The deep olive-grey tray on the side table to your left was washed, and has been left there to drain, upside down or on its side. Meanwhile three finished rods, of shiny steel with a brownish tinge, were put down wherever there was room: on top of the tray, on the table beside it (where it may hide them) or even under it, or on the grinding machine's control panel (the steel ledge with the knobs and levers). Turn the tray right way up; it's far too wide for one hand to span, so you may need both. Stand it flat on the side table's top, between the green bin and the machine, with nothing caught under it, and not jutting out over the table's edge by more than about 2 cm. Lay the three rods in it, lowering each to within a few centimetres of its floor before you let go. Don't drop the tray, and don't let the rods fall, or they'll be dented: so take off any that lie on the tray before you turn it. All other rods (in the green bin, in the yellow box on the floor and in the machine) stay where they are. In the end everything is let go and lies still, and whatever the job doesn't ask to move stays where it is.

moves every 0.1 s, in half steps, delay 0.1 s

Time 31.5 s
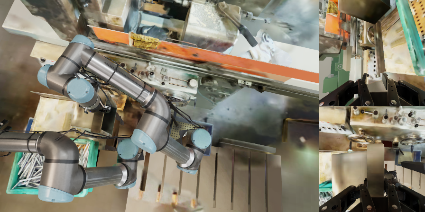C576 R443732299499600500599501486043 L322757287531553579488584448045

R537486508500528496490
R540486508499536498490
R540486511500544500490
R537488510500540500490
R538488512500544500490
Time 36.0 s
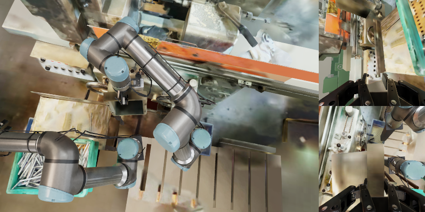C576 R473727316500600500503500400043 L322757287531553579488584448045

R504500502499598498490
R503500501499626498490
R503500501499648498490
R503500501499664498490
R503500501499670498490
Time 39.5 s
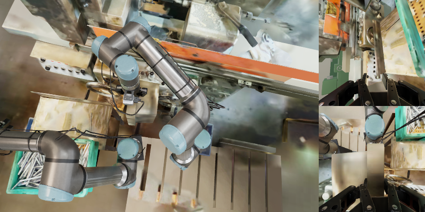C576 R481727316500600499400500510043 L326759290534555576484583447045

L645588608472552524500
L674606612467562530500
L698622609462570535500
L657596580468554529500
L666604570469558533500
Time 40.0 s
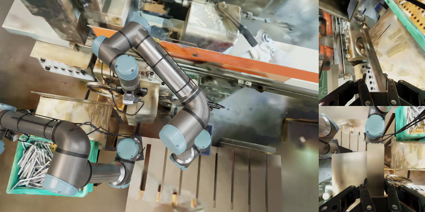C576 R482727316501600499400501510043 L350774307545571554457570443045

L674612556467562539500
L692628542467568546500
L700638526467574553500
L696642507467576557500
L682638488471574560500
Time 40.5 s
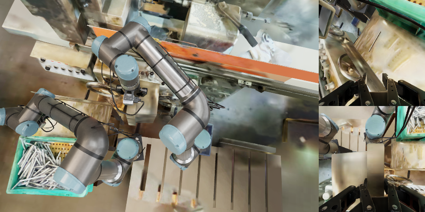C576 R482727316501600499400501510043 L377792314540588525426548453045

L661630472474570561500
L639620460480564559500
L615606454485558556500
L592592451489552551500
L571576455492544545500
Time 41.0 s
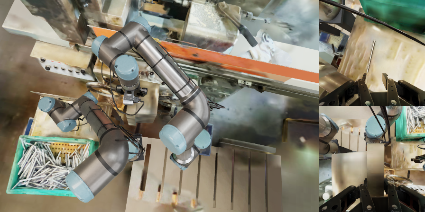C576 R482727316501600499400501510043 L400810309516599504404517479045

L551560460494536536500
L535542469497526525500
L521526480499516517500
L512516488499508510500
L506508494499504505500
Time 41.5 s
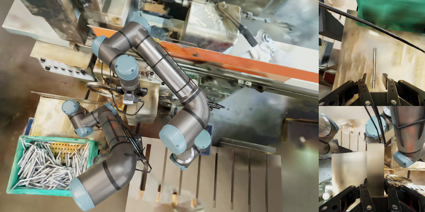C576 R482727316501600499400501510043 L406817305502600500400502494045

L502504496
hold
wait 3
L499512494
L499520487
L497528483
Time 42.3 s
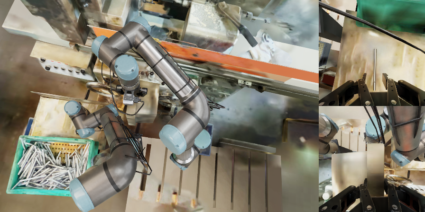C576 R481727316501600499400501510043 L406818304500600500400500495045

L497530480
L497530480
L497530483
L498524485
L498518489
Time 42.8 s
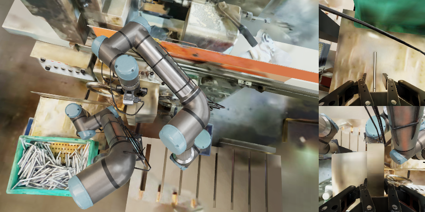C576 R481727316501600499400501510043 L406823301500600500400500495045

L499510494
L498506497
hold
L499502498500502500460
L499502498500502500460
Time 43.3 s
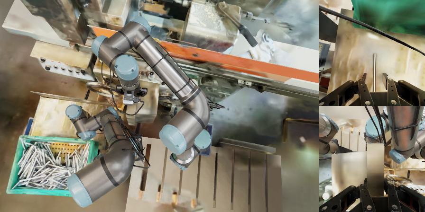C576 R481727316501600499400501510043 L406824300500600500400500495045

L499502498500502500460
hold
L500500500500500500470
L500500500500500500485
L500500500500500500492
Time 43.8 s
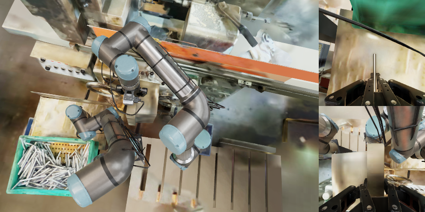C576 R481727316501600499400501510043 L406824300500600500400500496009

L500500500500500500492
L500488500500500500492
L500476500
L500464500
L498456501
L498452501
L498462501
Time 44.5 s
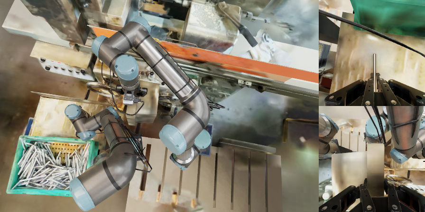C576 R481727316501600499400501510043 L406820300500600499400500496009

L498472501
L498484501
L498490501
L499496503
L499496503
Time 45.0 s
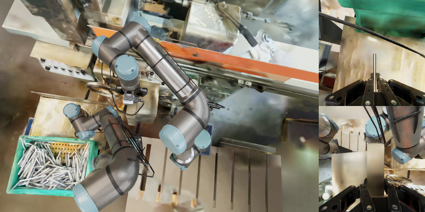C576 R481727316501600499400501510043 L406817300500600499400500496009

L501498502
hold
L498496504502498499492
L494488509501494495492
L484476517503486486492
L473462528503478477492
L457446538506470468492
L439430546508460460492
L419414552511452453492
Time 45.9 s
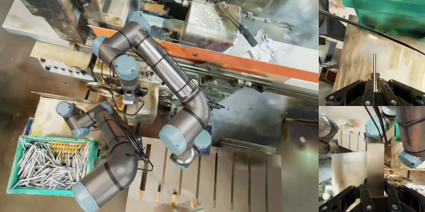C576 R481727316501600499400501510043 L402812304510599502402510486009

L396398552515444448492
L371384546520438444492
L347372537525432441492
L323364521529426440492
L302356501535422441492
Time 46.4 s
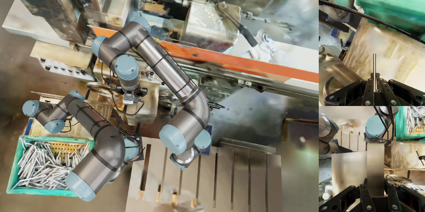C576 R481727316501600499400501510043 L385795311535592518417539460009

L284354479537420442492
L330388475531438458492
L324388457532438460492
L322390438532438464492
L310386419534434463492
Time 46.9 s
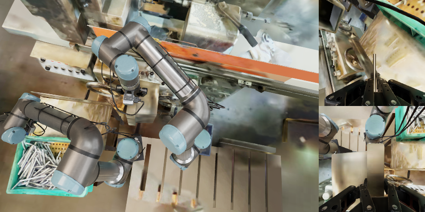C576 R481727316501600499400501510043 L357777308545576547448565444009

L307388402535434465492
L317396391535436469492
L340408391533444473492
L370426401527452479492
L404446423519466486492
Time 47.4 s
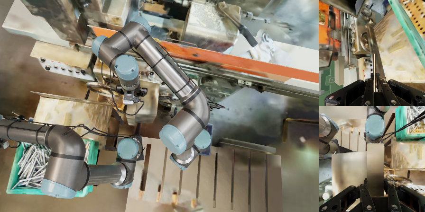C576 R481727316501600499400501510043 L330761294537558572479581445009

L438466449513478490492
L465480470509486495492
L481490484505492497492
L490494492
L495498496
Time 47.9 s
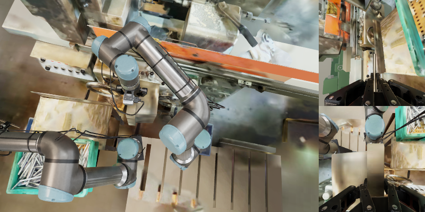C576 R481727316501600499400501510043 L323757288532553579487585448009

L496498498
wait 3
R477498500502500503490
R416498493507500515490
R334498477508502528490
R254500450509502541490
R286500452506500536490
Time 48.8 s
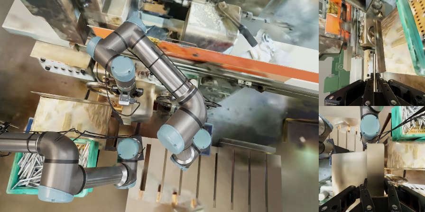C576 R473727316496600501401495510043 L322757287531552579488585449009

R261504423504500542490
R270506403502498541490
R301506403499498536490
R355504424498498527490
R411504449499498517490
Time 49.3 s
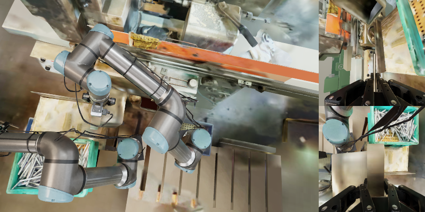C576 R436727303473596503404473510043 L322757287531552579488585449009

R450502472499500510490
R476502487
R487502494
R493502497
R495502499
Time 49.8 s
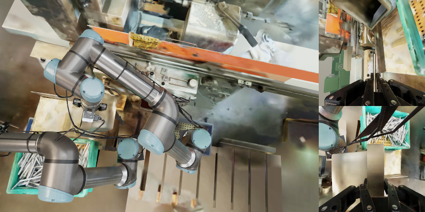C576 R430727300470595503405469510043 L322757287531552579488585449009

R496502498
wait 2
R497512499500500504490
R495524499500500507490
R495534499500500512490
R495538499502500515490
R496544500502500515490
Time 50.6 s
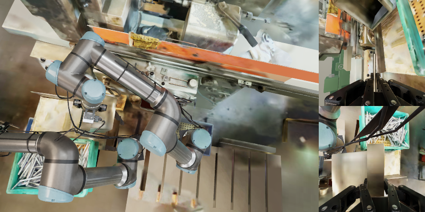C576 R429731300467594503406467510043 L322757287531552579488585449009

R495546499503500517490
R495546499501500518490
R495542499503500517490
R496542500501500518490
R496542500503500520490
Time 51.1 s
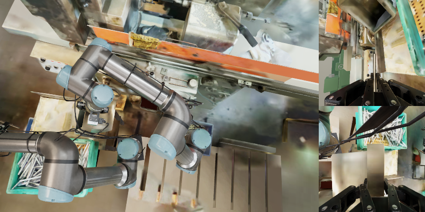C576 R428738300459591504409459509043 L322757287531552579488585449009

R496544500501500521490
R496546500502500522490
R497546499502500522490
R497544499504500521490
R497542499503500528490
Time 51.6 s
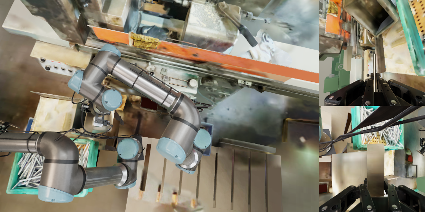C576 R428745299450586505414449509043 L322757287531552579488585449009

R497542499505500535490
R496542500505500539490
R497542499505500544490
R498542501505500546490
R498540501505500544490
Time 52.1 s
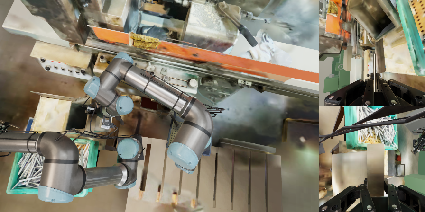C576 R427752299434575507425434508043 L322757287531552579488585449009

R498540501504500542490
R498540501503500540490
R498542501505500539490
R500538500505500535490
R500538500504500533490
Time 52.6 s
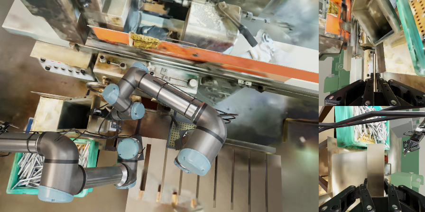C576 R427759299420560508441420506043 L322757287531552579488585449009

R500538500503500531490
R500540500503500531490
R498542501503500531490
R498536501504500526490
R498536501504500526490
